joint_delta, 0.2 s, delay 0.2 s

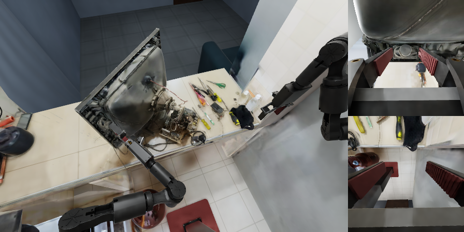R joints -70 61 126 -111 44 143 15, 438 -440 235, -2 -1 -100, 0 -100 1, 86. L joints 39 87 -10 -75 28 122 -24, 573 281 284, 86 51 1, 1 1 -100, 63. Camera 228 127 864, 49 -16 -86, -32 -95 0

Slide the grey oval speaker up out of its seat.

L491500486532486483496493
